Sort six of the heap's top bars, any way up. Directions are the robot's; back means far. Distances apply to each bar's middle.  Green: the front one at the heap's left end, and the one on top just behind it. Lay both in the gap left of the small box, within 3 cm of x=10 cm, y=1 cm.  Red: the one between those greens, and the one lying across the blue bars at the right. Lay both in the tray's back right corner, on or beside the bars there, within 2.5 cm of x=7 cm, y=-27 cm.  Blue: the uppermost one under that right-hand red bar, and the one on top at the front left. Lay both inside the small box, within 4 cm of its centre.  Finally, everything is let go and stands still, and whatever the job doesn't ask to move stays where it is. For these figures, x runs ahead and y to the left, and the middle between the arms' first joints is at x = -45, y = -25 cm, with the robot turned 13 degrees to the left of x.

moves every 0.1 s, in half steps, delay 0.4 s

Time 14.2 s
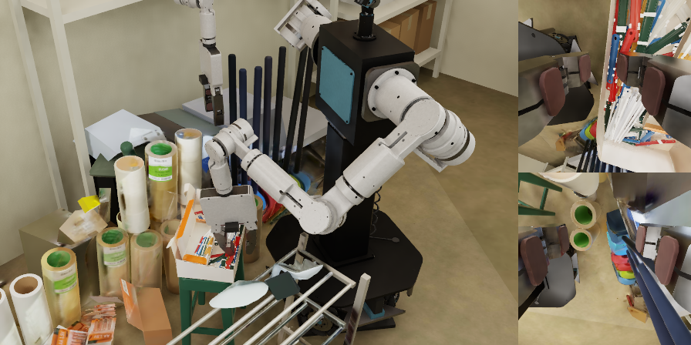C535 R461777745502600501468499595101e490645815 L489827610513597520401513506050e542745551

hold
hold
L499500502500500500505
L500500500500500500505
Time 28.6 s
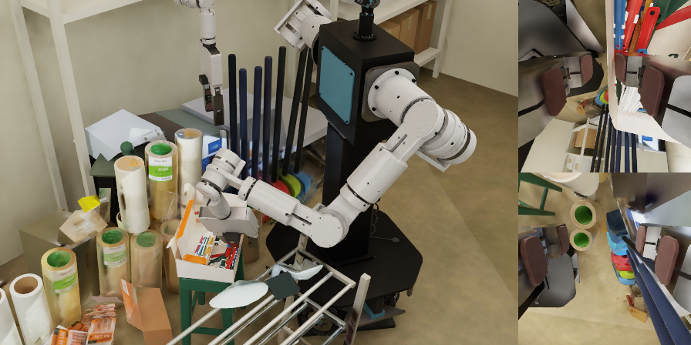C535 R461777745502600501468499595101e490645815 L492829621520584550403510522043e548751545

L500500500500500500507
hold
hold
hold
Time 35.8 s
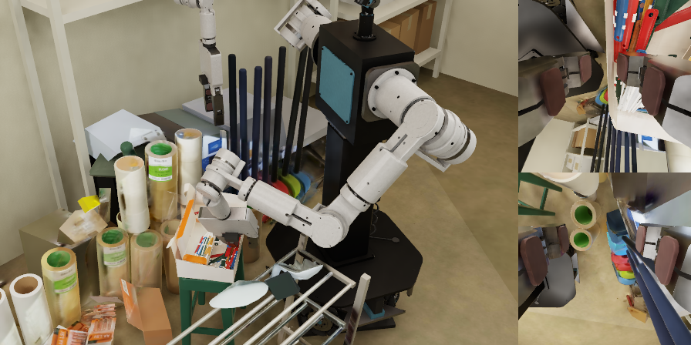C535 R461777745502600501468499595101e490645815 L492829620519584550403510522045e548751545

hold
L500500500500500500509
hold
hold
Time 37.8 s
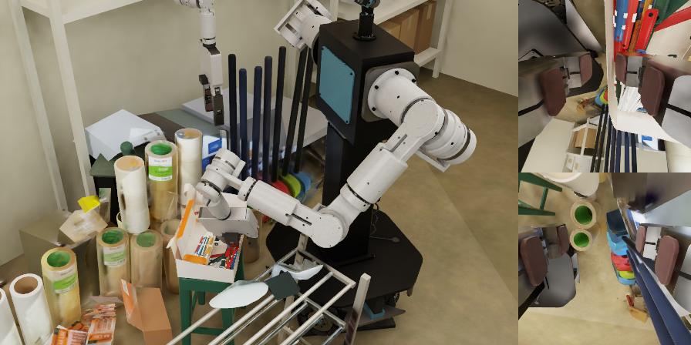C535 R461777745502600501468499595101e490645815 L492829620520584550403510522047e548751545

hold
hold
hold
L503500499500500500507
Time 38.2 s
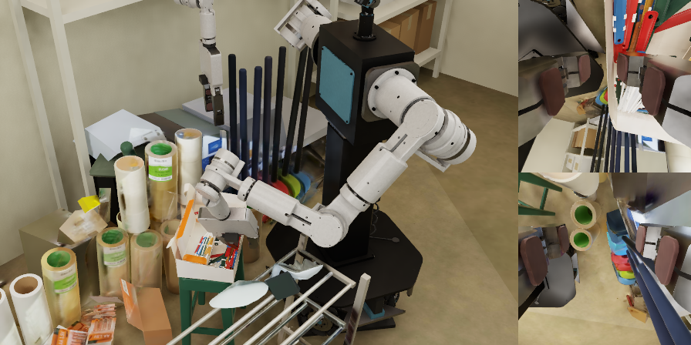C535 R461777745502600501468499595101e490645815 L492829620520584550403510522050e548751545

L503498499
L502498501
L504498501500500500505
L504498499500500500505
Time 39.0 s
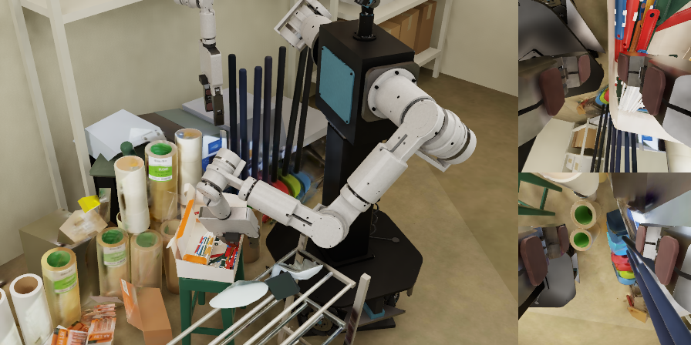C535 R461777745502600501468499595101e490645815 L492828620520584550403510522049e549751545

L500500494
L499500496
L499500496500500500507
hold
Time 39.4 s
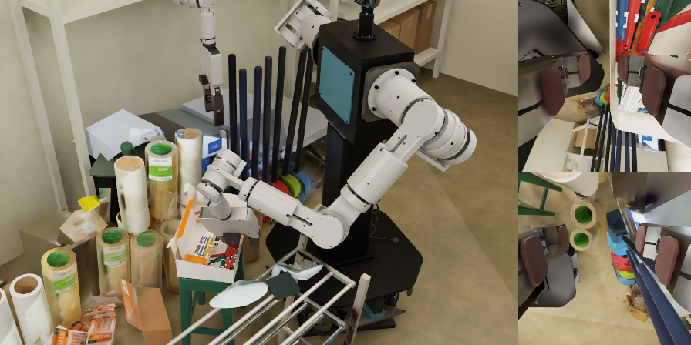C535 R461777745502600501468499595101e490645815 L492828620520584550403510521047e549751544

L499500497
L499500496500500500505
L499500496500500500505
L499500496
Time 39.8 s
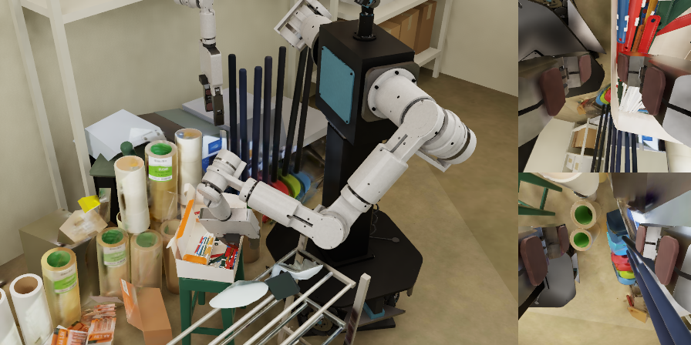C535 R461777745502600501468499595101e490645815 L493828619520584550403510521046e549751544

L499500496
L500500494500500500507
L498500493
L498500495
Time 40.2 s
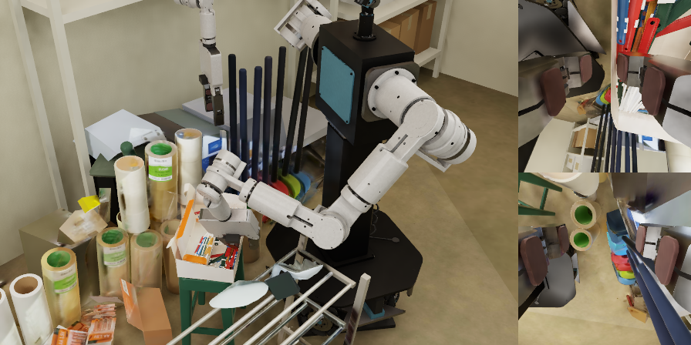C535 R461777745502600501468499595101e490645815 L493828618520584550403510522044e549751544

L499500496
L499500496499500502508
L499500496
L499500496
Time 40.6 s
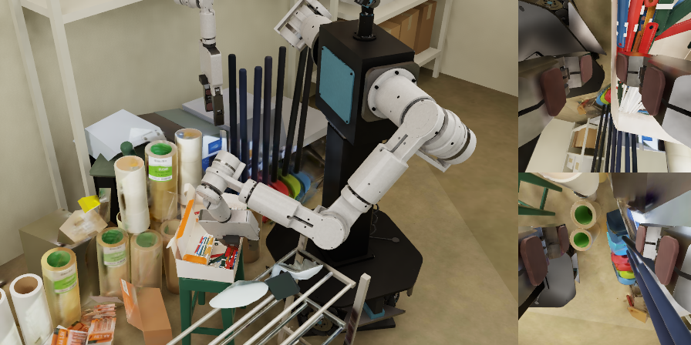C535 R461777745502600501468499595101e490645815 L492828617520584550403510522043e549751543

L499500496
L498500495500500500508
L498500495
L499498496
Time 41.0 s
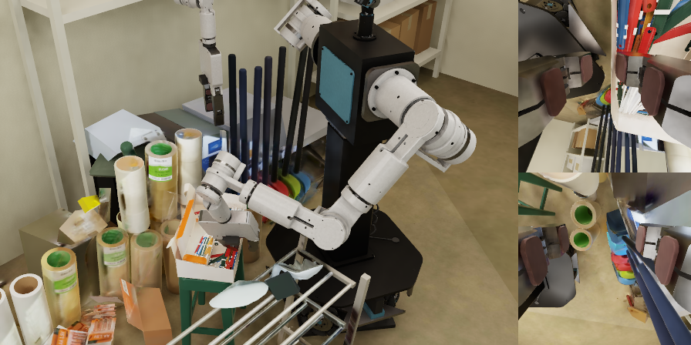C535 R461777745502600501468499595101e490645815 L492828616519584550403509522043e549751542

L499498496500500500505
L499500496500500500505
L498500495
L498500493
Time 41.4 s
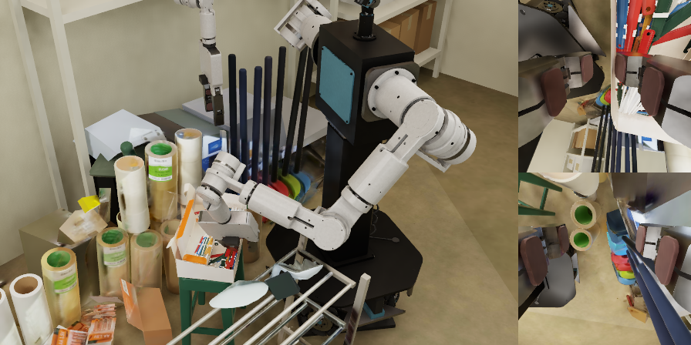C535 R461777745502600501468499595101e490645815 L492828615519584550403509522043e549751542

L499498497500500500508
L501498498
L499500496
L498500495
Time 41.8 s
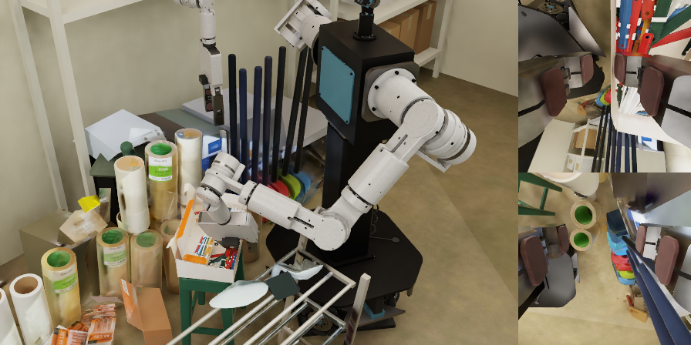C535 R461777745502600501468499595101e490645815 L492828614519584550403509522044e549750542

L498500495500500500507
L499500496
L499500496
L499498497500500500505
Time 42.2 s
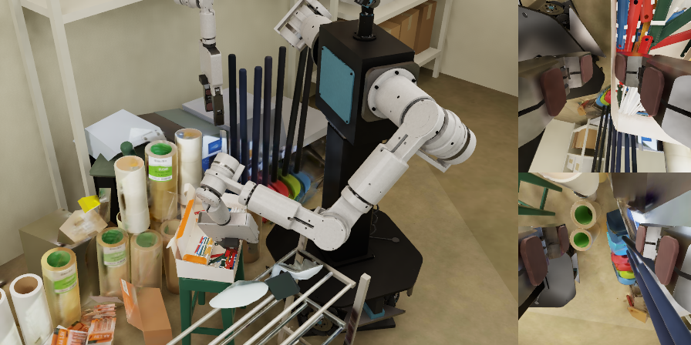C535 R461777745502600501468499595101e490645815 L492828613519584550403509522047e549750541

L498498499500500500505
hold
hold
L500500500500500500508
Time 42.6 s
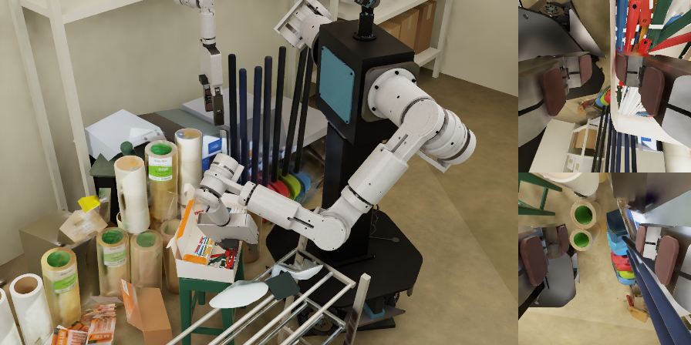C535 R461777745502600501468499595101e490645815 L492828613519584550403509522048e549750541

hold
hold
hold
L500500500500500500506
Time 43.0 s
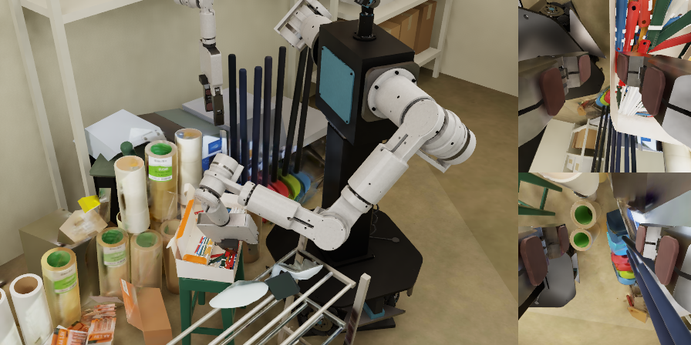C535 R461777745502600501468499595101e490645815 L491828612519584550403509521050e549749541

hold
hold
L500500500500500500507
hold
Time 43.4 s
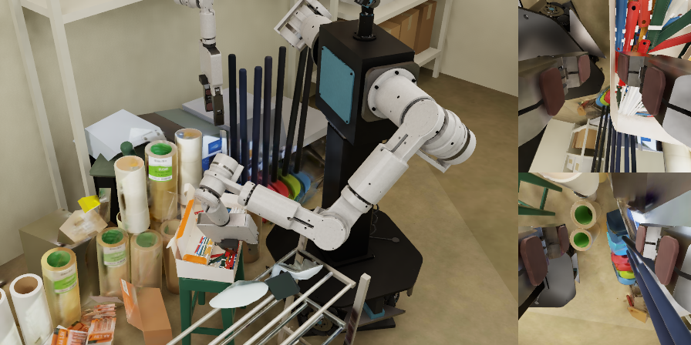C535 R461777745502600501468499595101e490645815 L491828612519584550403509521049e549749541

hold
hold
L500500500500500500508
hold
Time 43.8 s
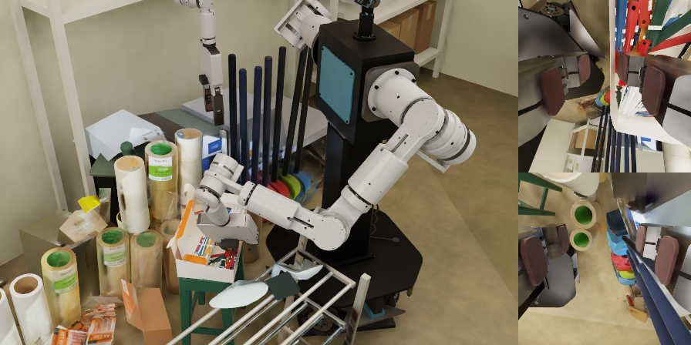C535 R461777745502600501468499595101e490645815 L491828612519584550403509521048e549749541

hold
hold
L501500498500500500505
hold
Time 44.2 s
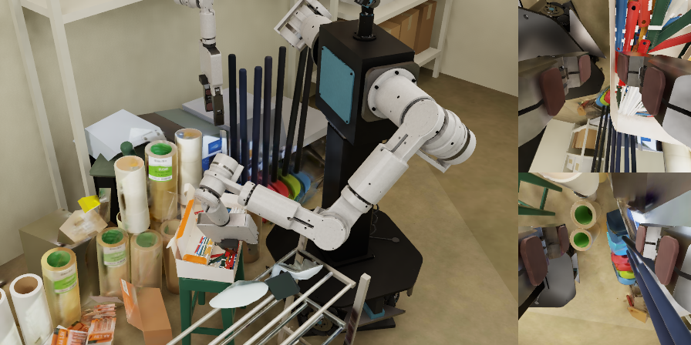C535 R461777745502600501468499595101e490645815 L491828612519584550403509521046e549749541

hold
L500500500500500500508
hold
hold
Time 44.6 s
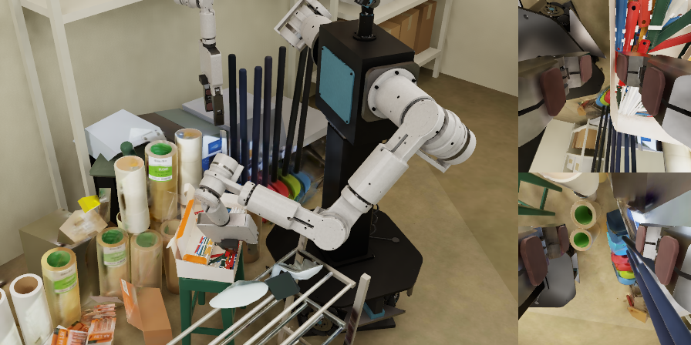C535 R461777745502600501468499595101e490645815 L491828612519584550403509522044e549749541

hold
L500502500500500500507
hold
hold
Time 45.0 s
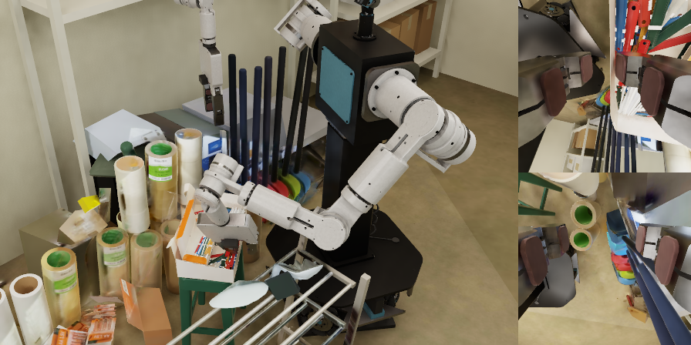C535 R461777745502600501468499595101e490645815 L491828612519584550403509522043e549749541

L500500500500500500506
hold
hold
hold
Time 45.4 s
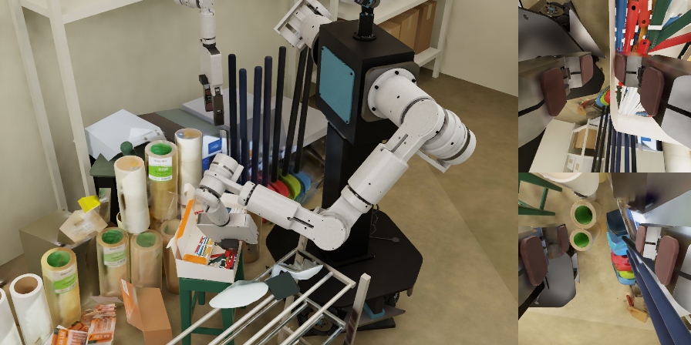C535 R461777745502600501468499595101e490645815 L491828612519584550403509522044e549749541

L500500500500500500508
hold
hold
hold
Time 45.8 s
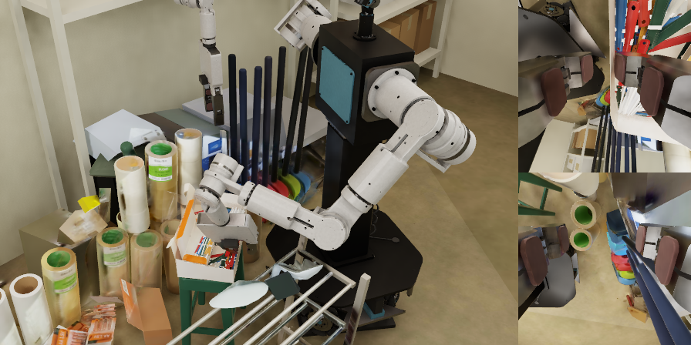C535 R461777745502600501468499595101e490645815 L491828612519584550403509522046e549749541

L500500500500500500507
hold
hold
L500500500500500500507
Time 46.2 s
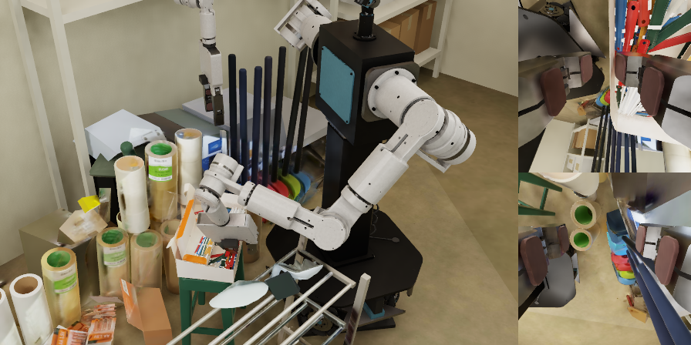C535 R461777745502600501468499595101e490645815 L491828612519584550403509522047e549749541

hold
hold
hold
L500500500500502500508
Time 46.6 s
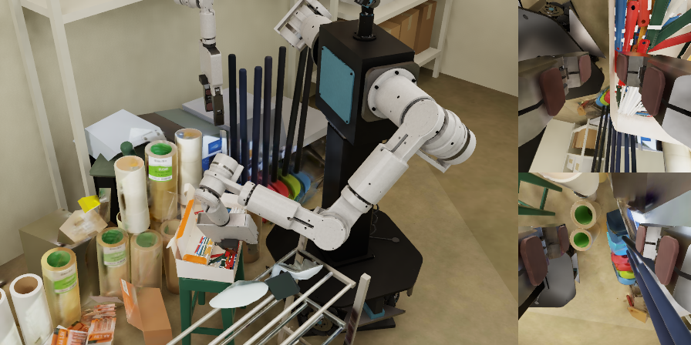C535 R461777745502600501468499595101e490645815 L491828612519584550403509522049e549749541

hold
hold
L500498500500500500505
L502498501500500500506
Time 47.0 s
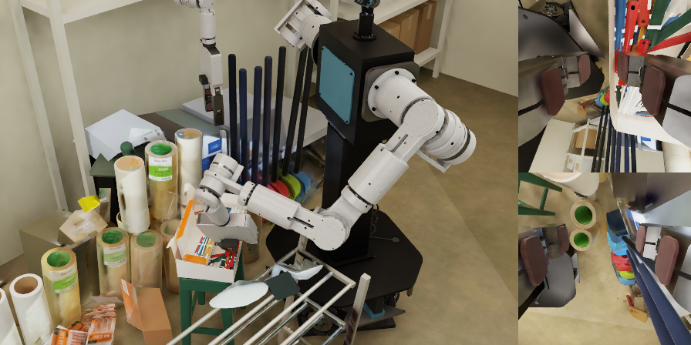C535 R461777745502600501468499595101e490645815 L491828612519584550403509522050e549749541

hold
hold
L500500500500500500507
hold
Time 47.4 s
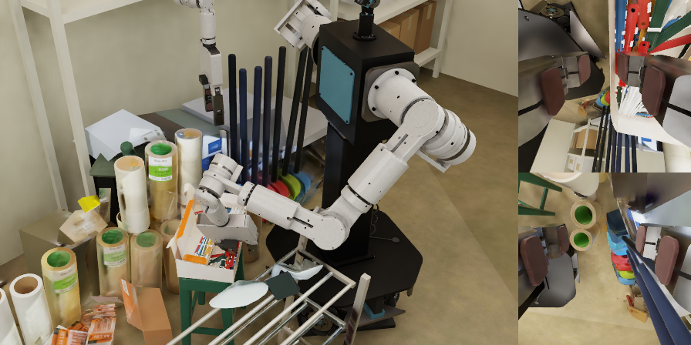C535 R461777745502600501468499595101e490645815 L491828612519584550403509522049e549749541

hold
hold
L500500500500500500508
hold
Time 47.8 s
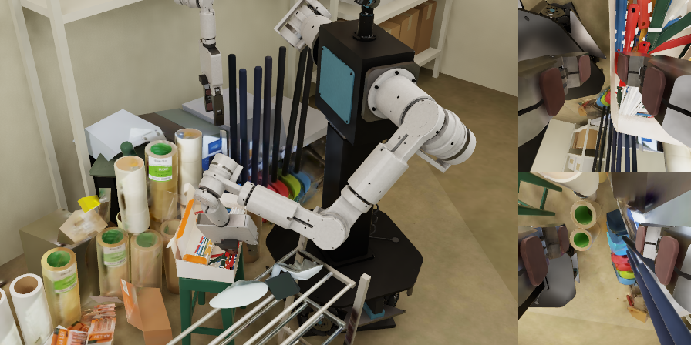C535 R461777745502600501468499595101e490645815 L491828612520584550403509522047e549749541

hold
L500502500500500500505
L500500500500500500505
hold
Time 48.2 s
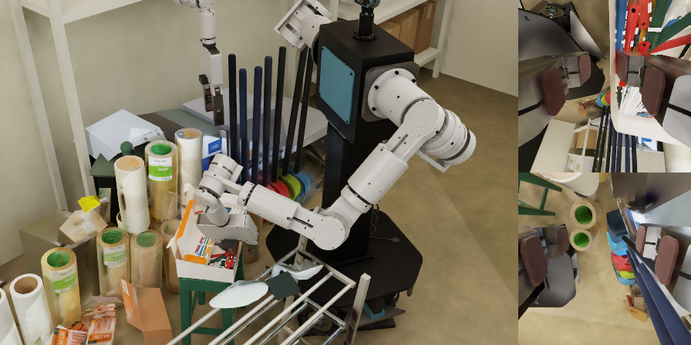C535 R461777745502600501468499595101e490645815 L491828612520584550403509522046e549749541

hold
L500500500500500500507
L499500502
L501502503
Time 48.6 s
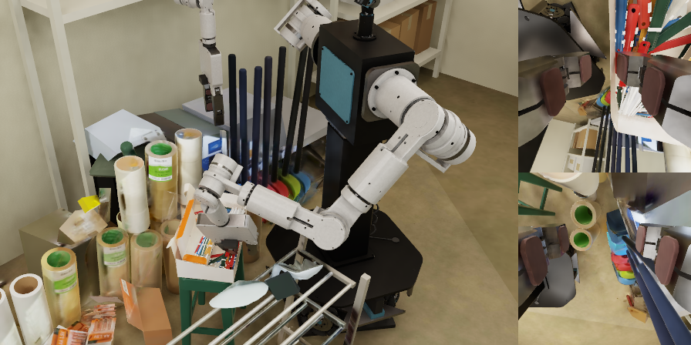C535 R461777745502600501468499595101e490645815 L491828612520584550403509522045e549749541

L503500503498498499500
L503500503496498501508
L502500505
L502500505
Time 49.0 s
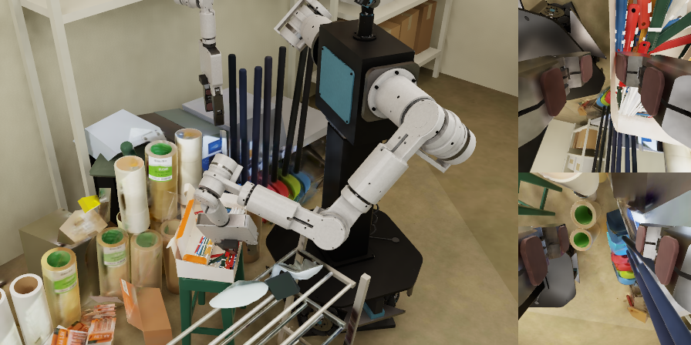C535 R461777745502600501468499595101e490645815 L491828612520584550403509522043e549749541

L504502501496500501505
L504504501494500500506
L504504501
L501502498497500501500
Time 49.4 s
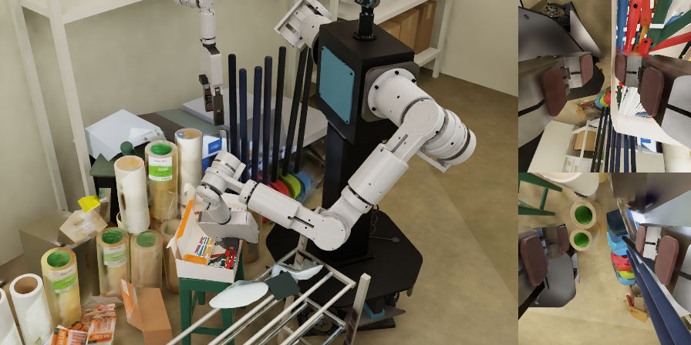C535 R461777745502600501468499595101e490645815 L492828613519585549403510521043e549750541

L499500496496500501506
L499500496
L499500496
L499500496497500501505
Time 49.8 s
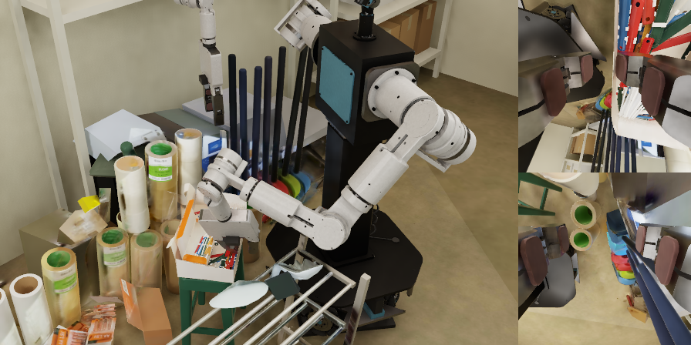C535 R461777745502600501468499595101e490645815 L492828613519587546403510521046e549750542

hold
L499500496
L499502496498500499500
L499502496496500499505
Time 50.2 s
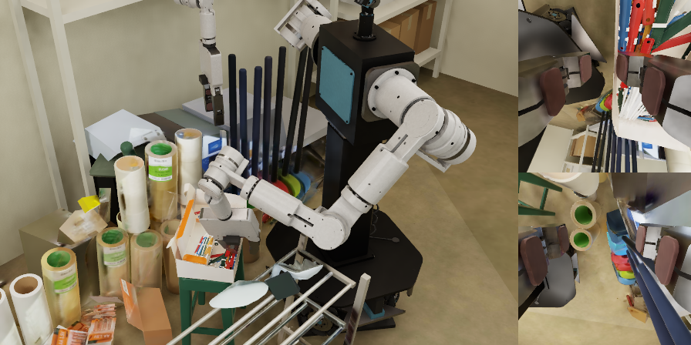C535 R461777745502600501468499595101e490645815 L492829613519587545403510521047e549750542

L498500495
L499500496497500501500
L499500496
hold
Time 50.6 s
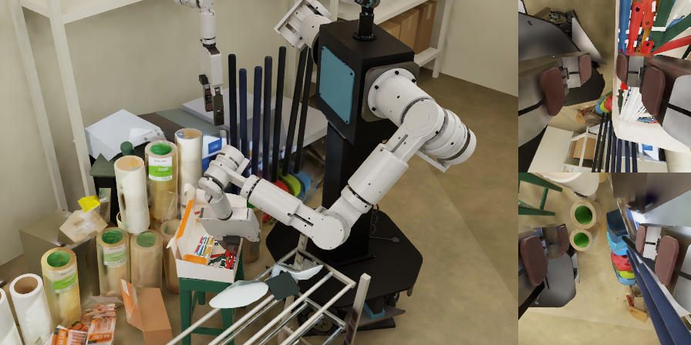C535 R461777745502600501468499595101e490645815 L492829612518588543403510521048e549750542

L499500496498498499500
L499500496496498501500
L499500496
L499500496497500501506
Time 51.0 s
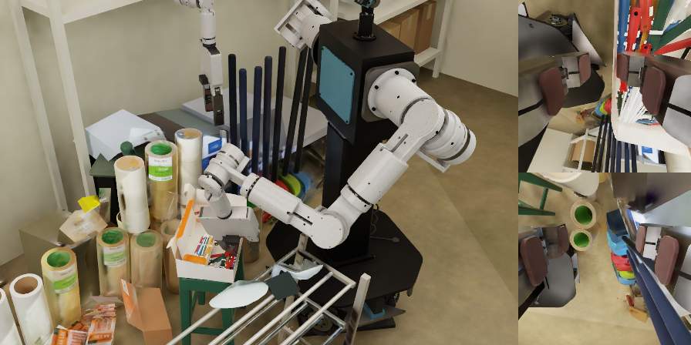C535 R461777745502600501468499595101e490645815 L492829611518589542403510520049e548749542

L500500494
L500500494
L499502496498500499500
L499500496496500499505
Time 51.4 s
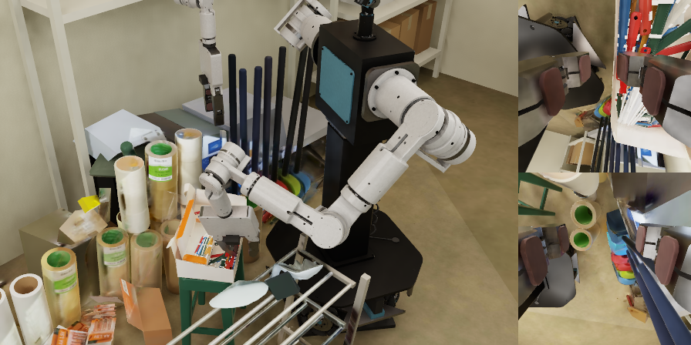C535 R461777745502600501468499595101e490645815 L492829610518590540402511519049e548749542

L499500496496500501505
L499500496
L499500496
L498500495498500499506
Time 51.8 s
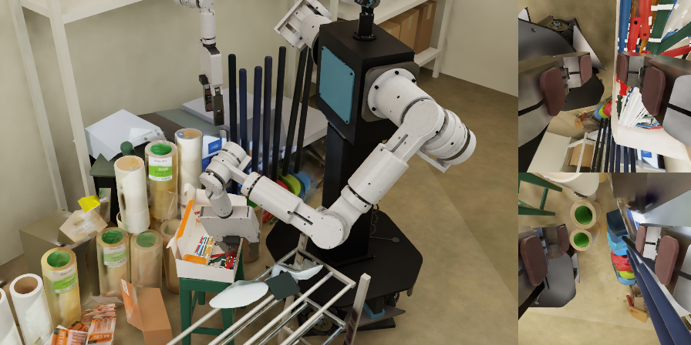C535 R461777745502600501468499595101e490645815 L492829609518590539402511519047e548749542

hold
hold
hold
L500500500500500500506
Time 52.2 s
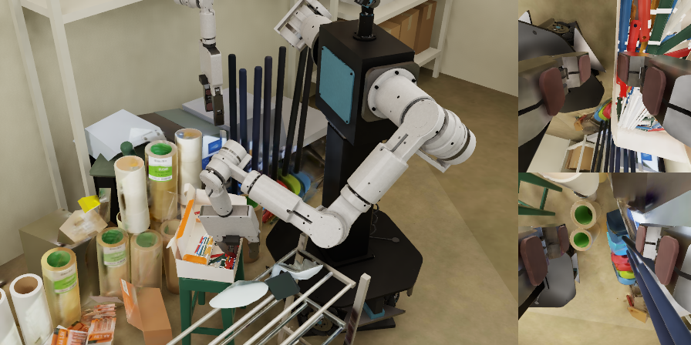C535 R461777745502600501468499595101e490645815 L492829608517591537402511519050e548749542

hold
hold
hold
L500500500500500500505
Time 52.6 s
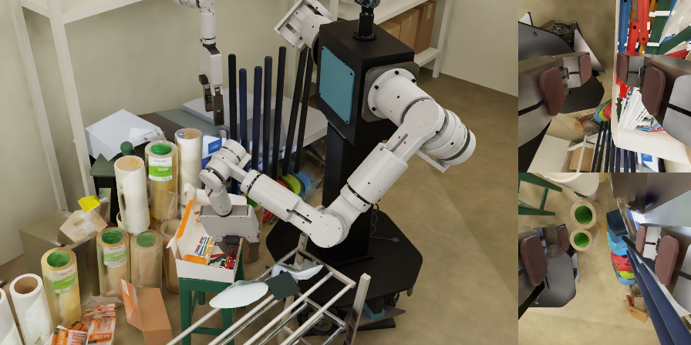C535 R461777745502600501468499595101e490645815 L492829608517591537402511519049e548748542

L502500501500500500505
hold
hold
hold
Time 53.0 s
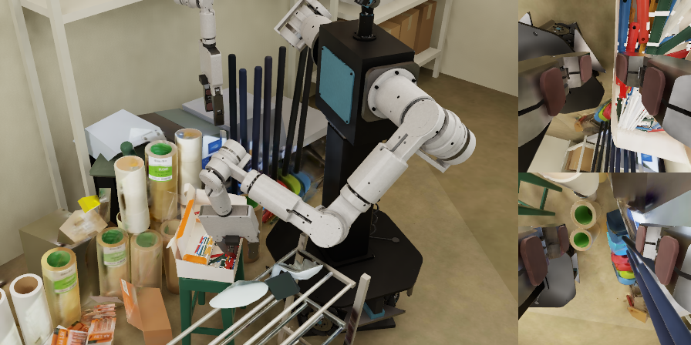C535 R461777745502600501468499595101e490645815 L492829608517591537402511519048e548748542

L500500500500500500507
hold
hold
hold
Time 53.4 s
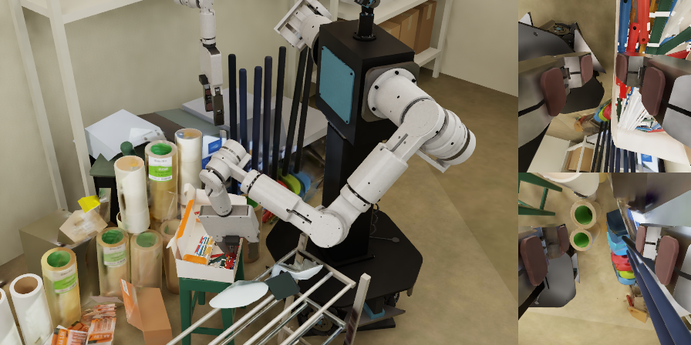C535 R461777745502600501468499595101e490645815 L492829608518591537402511519046e548748542

L500500500500500500507
hold
hold
hold
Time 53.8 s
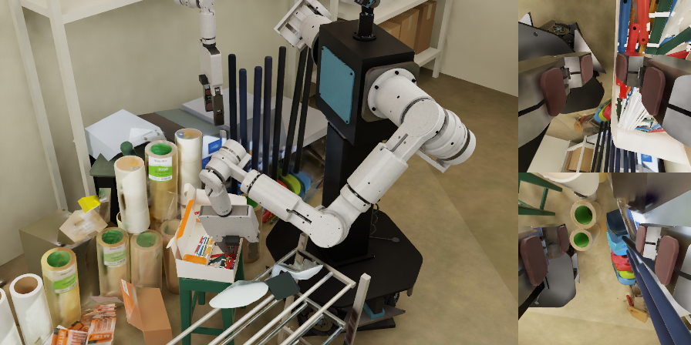C535 R461777745502600501468499595101e490645815 L492829608517591537402511519045e548748542

L500500500500500500505
L500500500500500500505
hold
hold
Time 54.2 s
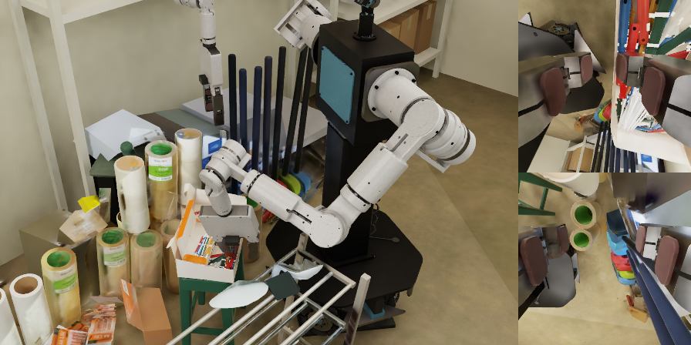C535 R461777745502600501468499595101e490645815 L492829608517591537402511519044e548748542

hold
L498500499500500500507
hold
hold
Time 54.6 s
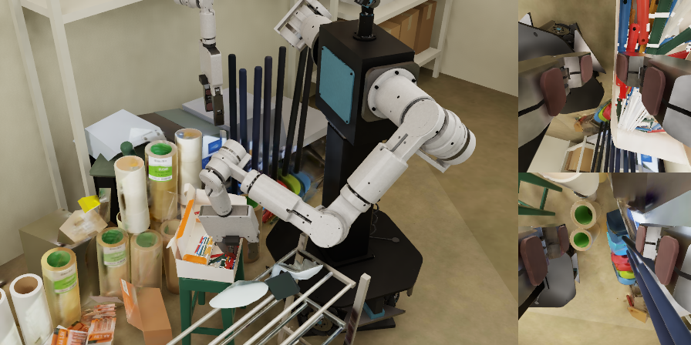C535 R461777745502600501468499595101e490645815 L492829608517591537402511519044e548748542

hold
L500500500500500500505
L500500500500500500506
hold
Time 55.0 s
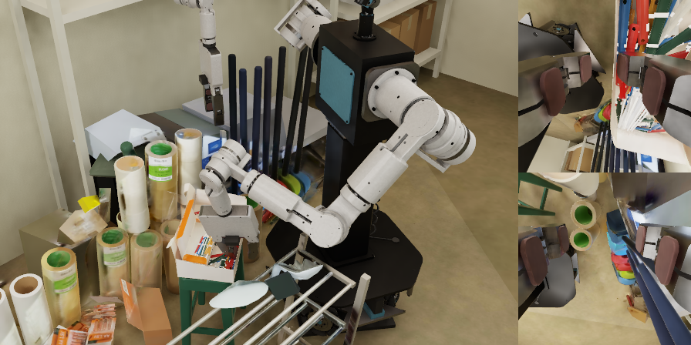C535 R461777745502600501468499595101e490645815 L492829608517591537402511519045e548748542

hold
hold
L500500500500500500506
hold
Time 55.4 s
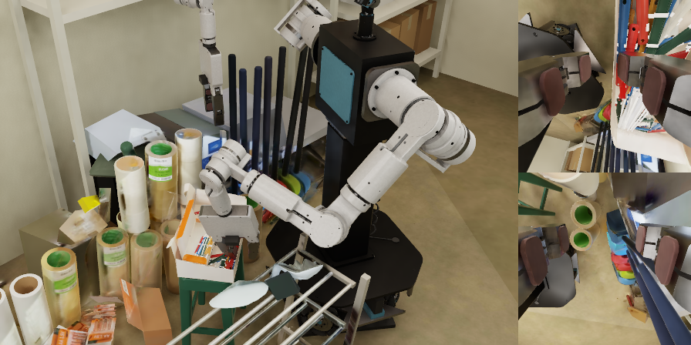C535 R461777745502600501468499595101e490645815 L492829607517591537402511519046e548748542

hold
hold
L500500500500500500508
hold
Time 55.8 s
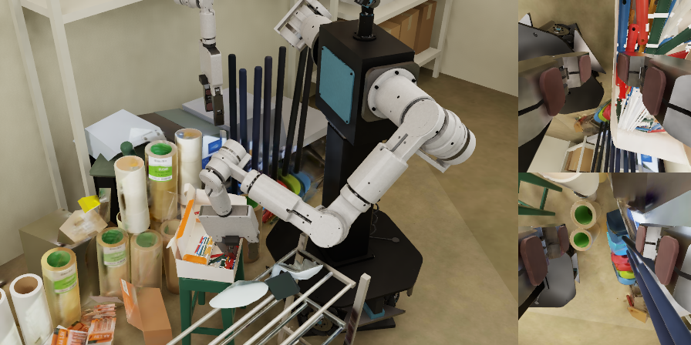C535 R461777745502600501468499595101e490645815 L491829607517591537402511519046e548748542

hold
hold
L500500500500500500508
hold
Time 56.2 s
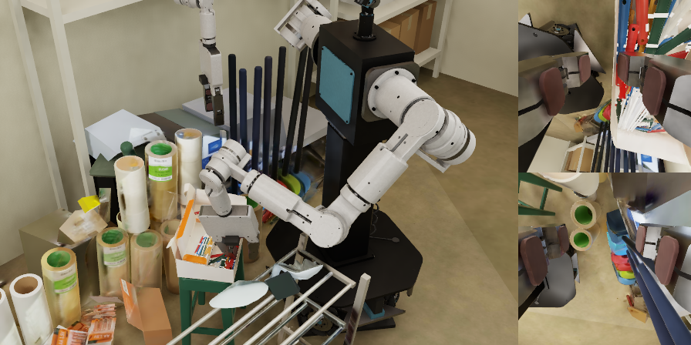C535 R461777745502600501468499595101e490645815 L491829607517591537402511519047e548748542

hold
hold
L500500500499500502508
hold
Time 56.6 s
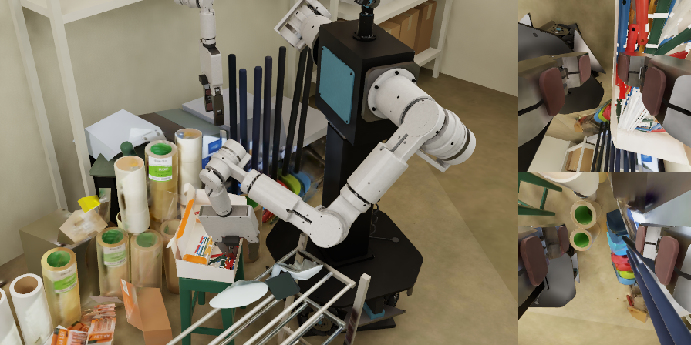C535 R461777745502600501468499595101e490645815 L491829607517591537402511519047e548748542

hold
hold
L500502500500500500507
hold
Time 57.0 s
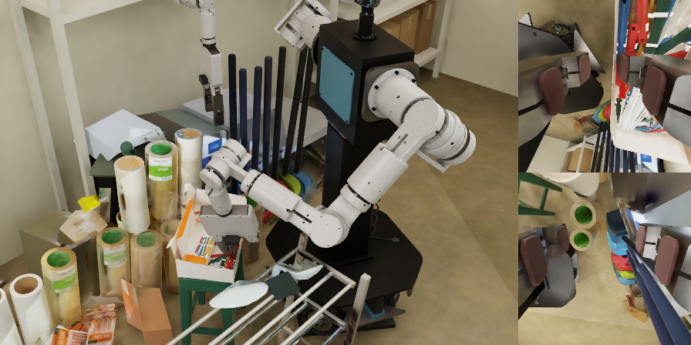C535 R461777745502600501468499595101e490645815 L491829608517592537402511519047e548749542

hold
hold
L500500500500500500506
L501498503
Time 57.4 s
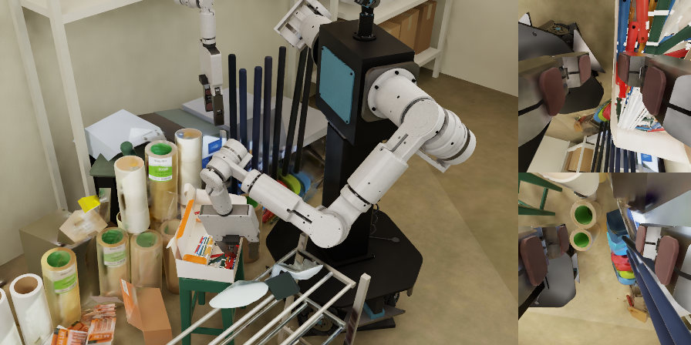C535 R461777745502600501468499595101e490645815 L492829608517591537402510519047e548749542

L501498504
L500500506500500500505
L500500506500500500506
L501500504
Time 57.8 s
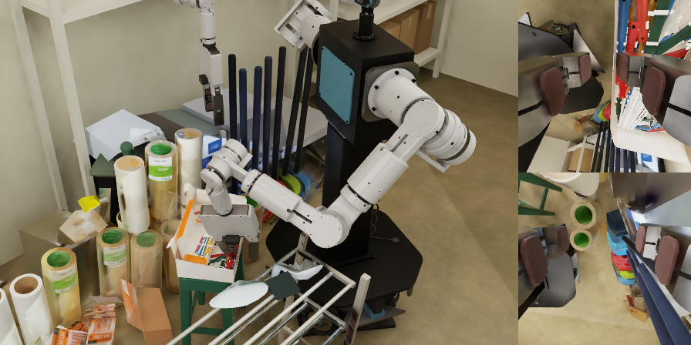C535 R461777745502600501468499595101e490645815 L492829608517591537402510519046e548749542

L501500504
L500500506
L502500505500500500506
L502500505
